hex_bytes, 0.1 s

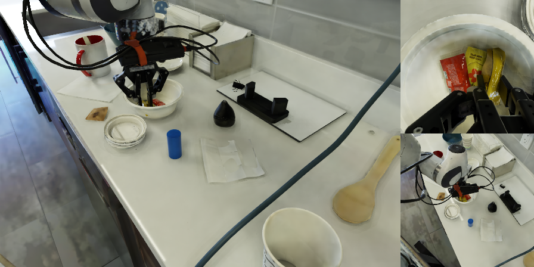R -145 380 595, -1 100 -5, -90 -4 -44, 24. Camera 406, 0 63 78, 100 1 0

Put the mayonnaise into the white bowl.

7FF7FB7FF800800800903
